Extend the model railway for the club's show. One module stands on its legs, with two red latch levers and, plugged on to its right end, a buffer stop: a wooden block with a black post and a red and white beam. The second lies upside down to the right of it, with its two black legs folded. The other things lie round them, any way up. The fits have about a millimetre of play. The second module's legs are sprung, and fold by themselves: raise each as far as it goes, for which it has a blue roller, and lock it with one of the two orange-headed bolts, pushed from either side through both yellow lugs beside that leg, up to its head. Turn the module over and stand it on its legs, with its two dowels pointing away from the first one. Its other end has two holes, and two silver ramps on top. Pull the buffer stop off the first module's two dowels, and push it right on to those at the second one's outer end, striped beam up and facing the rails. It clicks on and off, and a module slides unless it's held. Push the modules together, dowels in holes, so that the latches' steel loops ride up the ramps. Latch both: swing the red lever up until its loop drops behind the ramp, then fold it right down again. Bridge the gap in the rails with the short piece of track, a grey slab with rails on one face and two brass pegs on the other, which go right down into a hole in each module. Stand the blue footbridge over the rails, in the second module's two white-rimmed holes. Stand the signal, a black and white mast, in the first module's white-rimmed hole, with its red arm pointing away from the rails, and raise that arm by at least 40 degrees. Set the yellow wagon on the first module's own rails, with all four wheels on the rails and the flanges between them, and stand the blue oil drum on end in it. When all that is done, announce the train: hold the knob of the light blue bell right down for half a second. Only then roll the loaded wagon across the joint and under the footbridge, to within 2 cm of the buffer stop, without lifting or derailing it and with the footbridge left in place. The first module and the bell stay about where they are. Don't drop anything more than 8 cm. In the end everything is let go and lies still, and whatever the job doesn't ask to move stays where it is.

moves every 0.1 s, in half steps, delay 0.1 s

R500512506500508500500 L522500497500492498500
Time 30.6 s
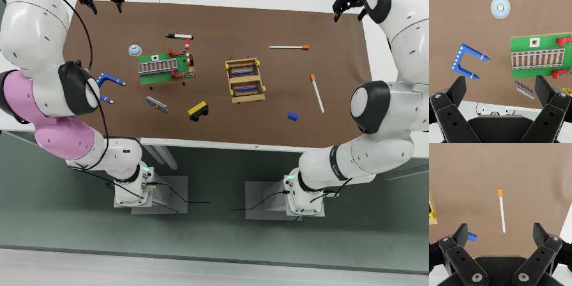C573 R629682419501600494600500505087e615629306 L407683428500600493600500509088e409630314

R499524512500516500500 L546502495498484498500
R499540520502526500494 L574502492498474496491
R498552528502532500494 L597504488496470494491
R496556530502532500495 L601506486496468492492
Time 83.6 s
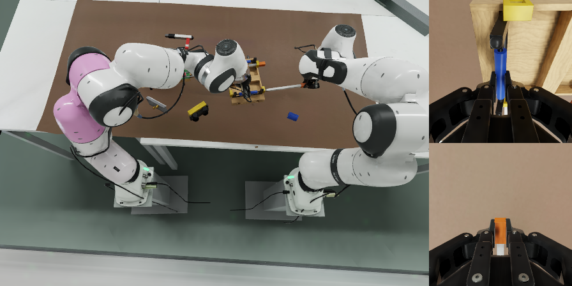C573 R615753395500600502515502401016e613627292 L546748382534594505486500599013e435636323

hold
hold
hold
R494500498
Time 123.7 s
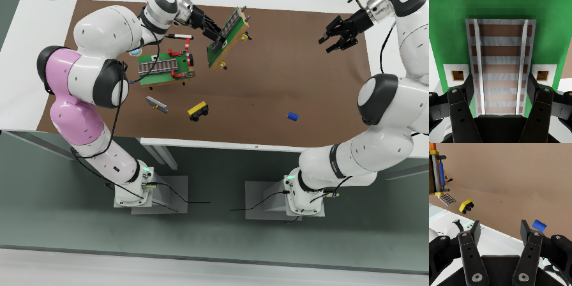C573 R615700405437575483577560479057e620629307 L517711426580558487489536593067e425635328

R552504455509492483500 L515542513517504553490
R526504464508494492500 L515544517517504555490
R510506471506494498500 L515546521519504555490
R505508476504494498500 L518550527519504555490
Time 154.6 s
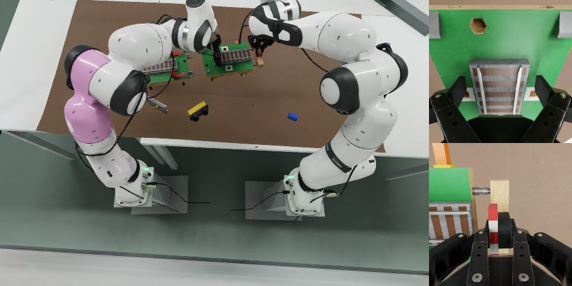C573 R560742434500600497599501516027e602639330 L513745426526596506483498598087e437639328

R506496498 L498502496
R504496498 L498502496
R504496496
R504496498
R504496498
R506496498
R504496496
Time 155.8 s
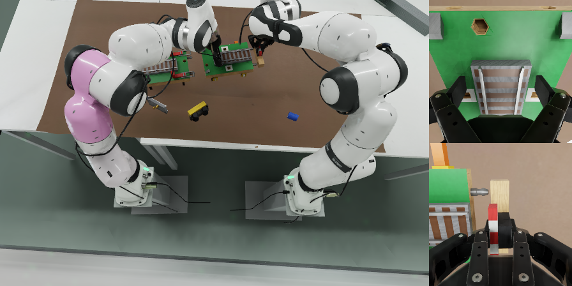C573 R561741434501600498599500516027e602639330 L513746426525597505483499599087e437639328

R502502496
R502502496
R502502496
R502502496 L498498500500500500460
L498498500500500500460
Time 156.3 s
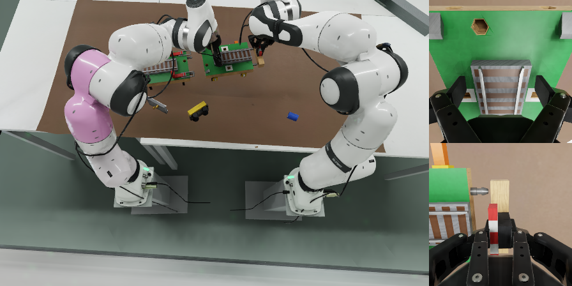C573 R561741434501600498599500516027e602639330 L513746426525597505483499599087e437639328

L500498500500500500460
L500498500500500500460
L500498500500500500460
L500498500500500500460
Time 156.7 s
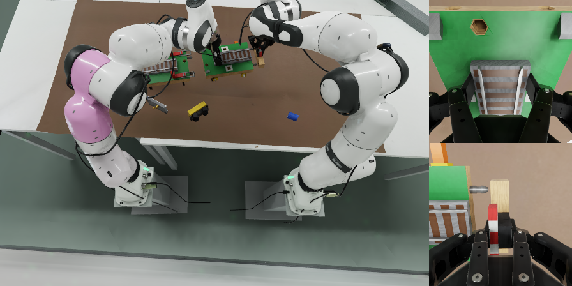C573 R561741433501600498599499516027e602639329 L512746426525597505483499598066e437639328

L500498500500500500460
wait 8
R494500500
R490500499
R484500499
R478500497
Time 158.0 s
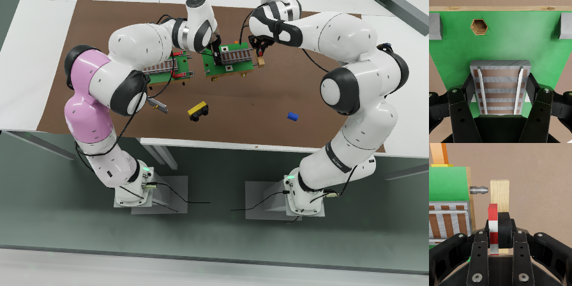C573 R561741434501600498599500516027e602639329 L512746426525597505483499598066e437639328

R476500497
R474500497
R474500499
R476500499
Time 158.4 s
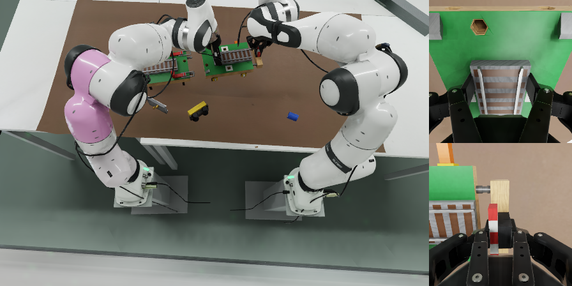C573 R559741433501600498599499516027e602639329 L512746426525597505483499599066e437639328

R474502499
R472502498
R472502498
R470502498
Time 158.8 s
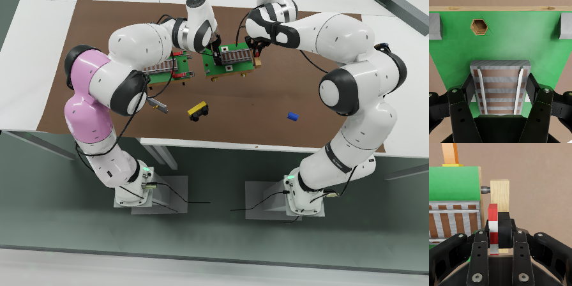C573 R557741433501600499599499516027e601639329 L512746426525597505483499599066e437639328

R470502498
R470502498
R466502498
R462502496
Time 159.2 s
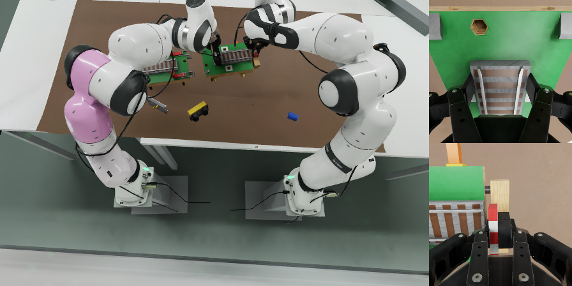C573 R556741432501600499599499516027e601639329 L512746426525597505483499599066e437639328

R460502496
R456502497
R454502497
R452502497
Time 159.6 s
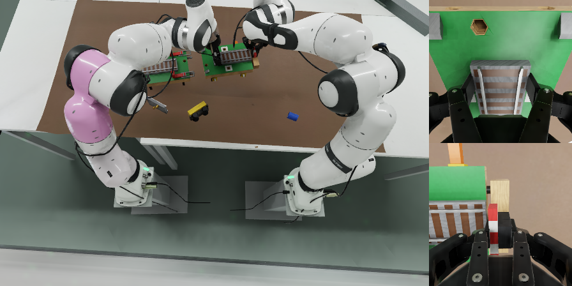C573 R555741432502600500599498516027e600639329 L512746425525597505483499599066e437639328

R452504497
R452504497
R452504497494500504490 L504500500
R454504497494500504490 L504500500
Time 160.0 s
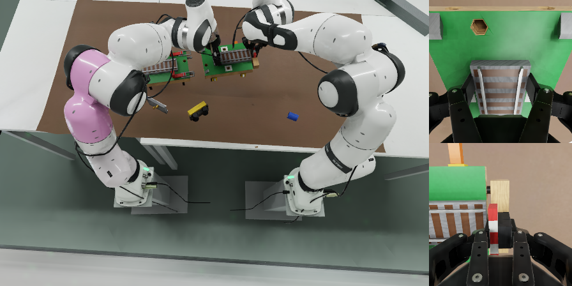C573 R554741432503600500599497516027e600639329 L512746425525597505483500599066e436639328

R454504497494500504490 L506500500
R454504497494500504490 L506500500
R454504497494500504490 L506500500
R454504497494500504490 L506500500
R460504496494500504490 L506500500
R466504498494500504490 L506500500
R468504498494500504490 L506500500
R474504499494500504490 L504500500
R480504499494500504490 L504500500
R482504499494500504490 L504500500
R478504499494500504490 L504500502
R474504497494500504490 L504500502
R470504498494500504490 L504500502
R464504496494500504490 L504500502
R460504496494500504490 L504500502
R456504495494500504490 L504500502
R450504493494500504490 L504500502
R448504493494500504490 L504500502
R441504491494500504490 L504500502
R435504492494500504490 L504500502
R433504492494500504490 L504500502
R433504492494502506490 L504500502
R433504492494502506490 L504500502
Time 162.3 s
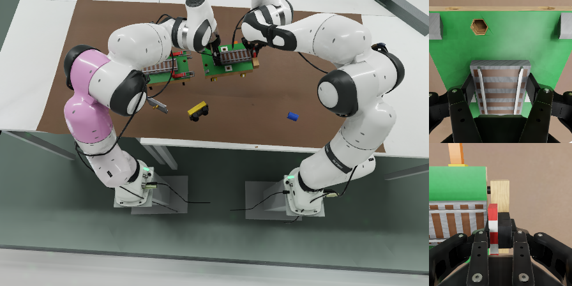C573 R554741432504600501599496516027e600639328 L512746425525597505483500599066e436639328

R435504492492502506490 L504500502
R435504492492502506490 L504500502
R435504492492502506490 L504500502
R435504492492502506490 L504500502
R435504492492502506490 L504500502
R435504492492500508490 L504500502
R443504491492500508490 L504500502
R452504493492500508490 L504500502
R458504494492500508490 L504500502
R466504496492500508490 L504500502
R474504497492500508490 L504500502
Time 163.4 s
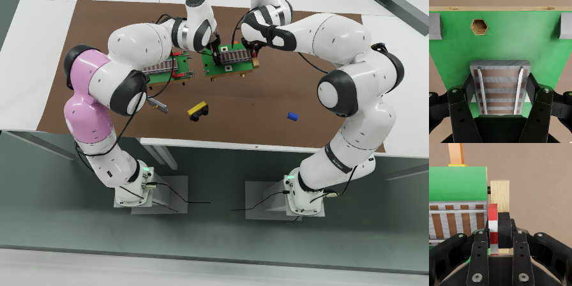C573 R554741432504600501599496516027e600639328 L512746425525597505483500599066e437639328

R480504499492500508490 L504500502
R480504499492500508490
R480504497492500508490
R472504498492500508490 L492502504
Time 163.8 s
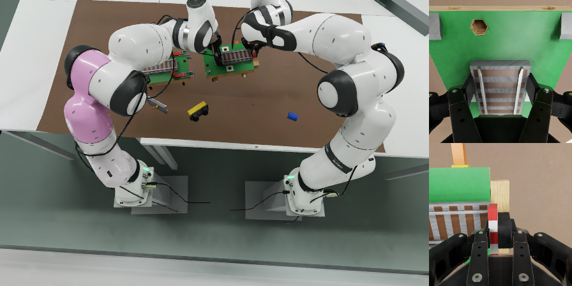C573 R554741432504600501599496516027e600639329 L513745425526596505482499598066e437639328

R464504496492500508490 L492502502
R456504495492500508490 L492502502
R450504493492500508490 L492502502
R444502493492500508490 L492500504
R439502491492500508490 L494500504
R437504492492500508490 L496498504
R431504490492500506490 L496498502
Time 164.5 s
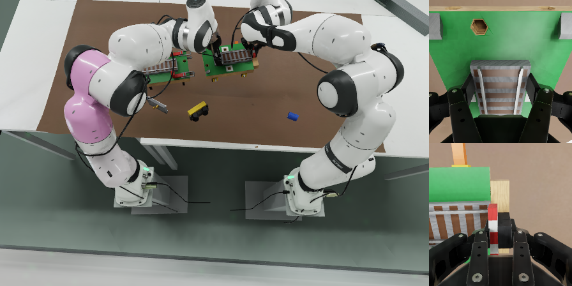C573 R554741432504600501599496516027e600639329 L513746425526597505483499598066e437639328

R427504490492500506490
R425504488492500506490
R427504490492498506490
R431504490492498506490 L506498502
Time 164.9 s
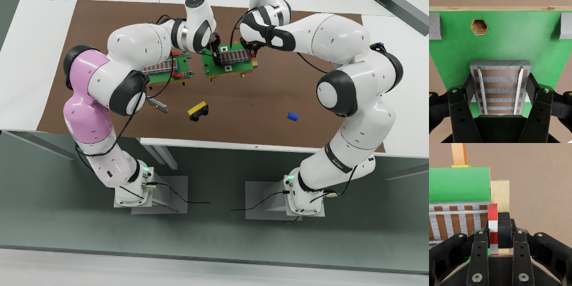C573 R552741432504600501599496515027e599639329 L511746425525597505483499599066e436638328

R435504490492498506490 L508498502
R435504488492498506490 L510498501
R435504488492498506490 L510498501
R435504488492498506490 L510498501
R435504488492498506490 L510498501
R435504488492498506490 L510498501
R449502491494498504490 L504500500
R466502494496500504490 L500500498
R480500495498500502490
R494500498500500500490
R494500498 L500500498500500500516
R494500498 L500500498500500500516
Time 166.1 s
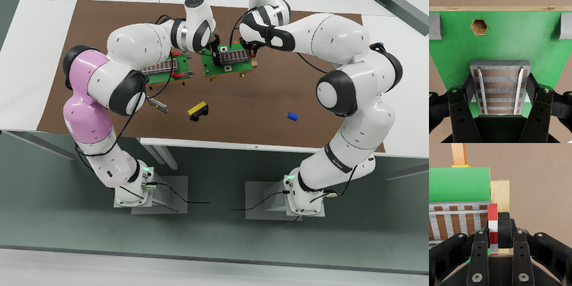C573 R552741432504600501599496515027e599639329 L511746425525597505483499599066e436638328

R494500498 L500500498500500500516
R494500498 L500500496500500500512
R494500498 L498504492
R494500498 L498506492
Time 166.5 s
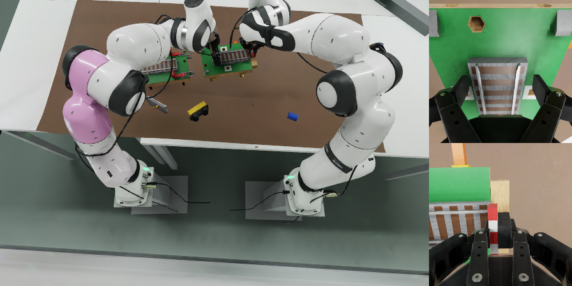C573 R552741432504600501599496515027e599639329 L511745426526596507483498598082e436638328

R494500498 L498508492
R494500498 L498508492
R496500498 L498506492
L498504494
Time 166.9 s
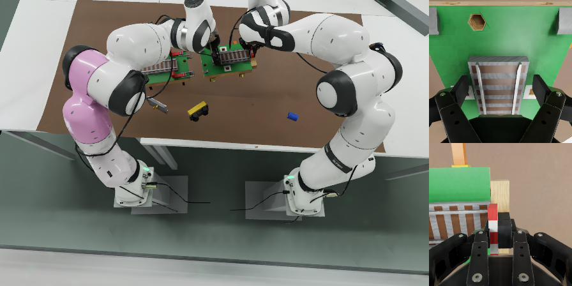C573 R551741432504600501599496515027e599639329 L511745426526596506483498599082e436638328

L498502496
R500500500500500500517 L492480496
R500500500500500500517 L488460497
R500480500500500500517 L482438495
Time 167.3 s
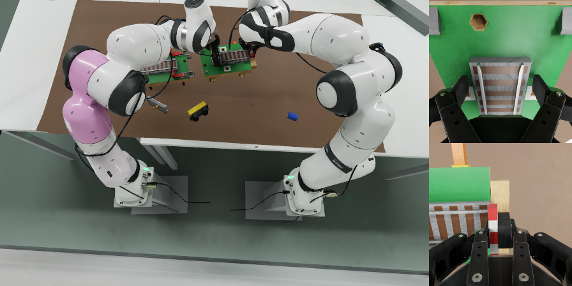C573 R551741432504600501599496515030e599639329 L511745425526596506483499599082e435638327

R500458500500500500510 L476420495
R502436502 L452426495
R504418500 L430440494
R504420498 L407464491
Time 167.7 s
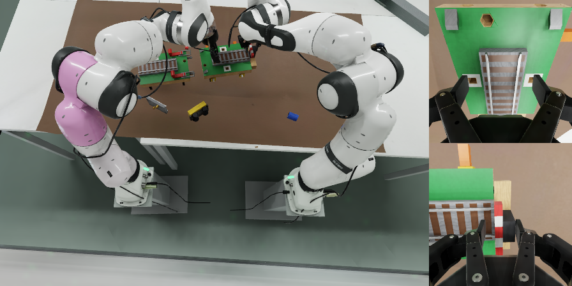C573 R550736432504600503599496515043e599638327 L509736424526596506483499599082e431635324

R502428498 L395486486
R500440498 L389496480
R500462498 L419500483
R496480498494510502505 L419498483
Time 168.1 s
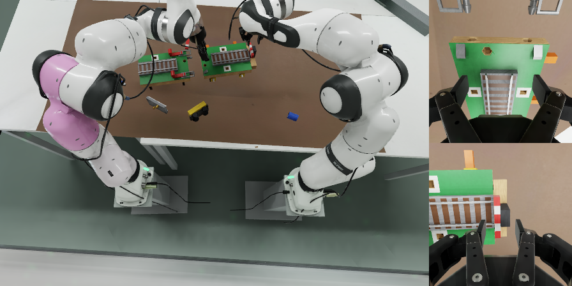C573 R550725432505600504599495515043e600637324 L495733423526597505481500598082e423632321

R490494497494518502505 L417498485
R486500495494526502500 L405498485
R486500497494520502500 L423496490
R484502497494522504506 L421494488
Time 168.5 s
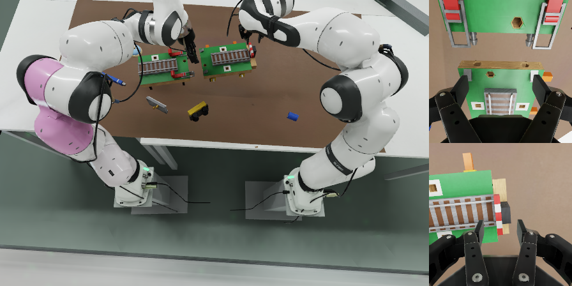C573 R550723431505600504600495507048e600636324 L484734420525597504481501598082e417631317

R482502499494526504506 L417494489504504500500
R480502499494532504506 L405496487504504500500
R482502501494524504500 L425496492504504500500
R480504501492526504500 L421496488504504500505
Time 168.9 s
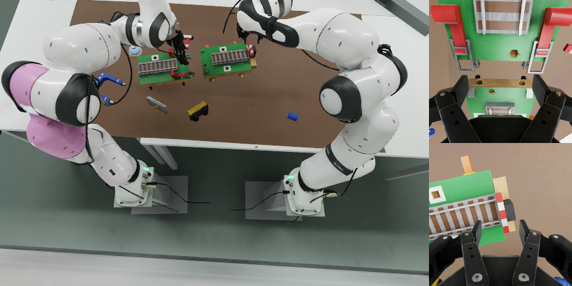C573 R548723430505600504600495494054e599636324 L473734419525597504481501598082e411629313

R478506501492528504500 L417496487504504500505
R476508503492534506500 L405498487504504500505
R478508505492526506500 L425496490504504498500
R476510505492526506508 L421496488504504498500
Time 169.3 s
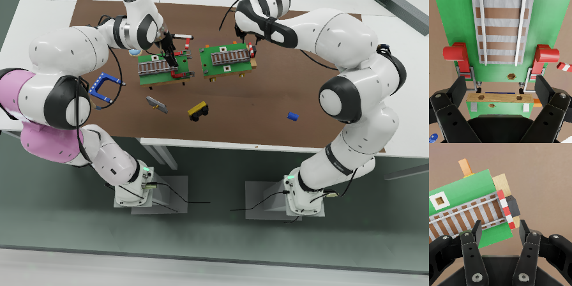C573 R546723430506600504598495480054e599636324 L461735417525597504482501598087e405629310

R474512505492530506508 L417498487504504500500
R472512506492534506508 L411502487
R466514504492540508505 L413506487
R462514504492546508505 L417510487
